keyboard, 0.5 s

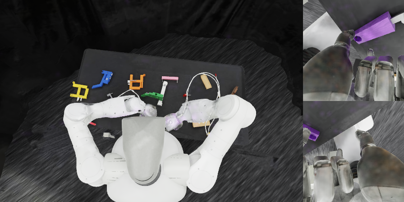R 108 1182 185, -1 100 -1, 99 1 16, 52, tips -51 -66 201, -49 -128 202, -24 -78 98, -3 -82 92, 18 -87 80. L -13 1238 246, 3 99 -17, 98 0 18, 52, tips -50 63 200, -49 125 200, -25 75 101, -5 78 96, 15 80 86. Camera 1288, -1 96 30, 100 1 0

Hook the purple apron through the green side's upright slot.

R> z3 L> f24 s2 q1 z3
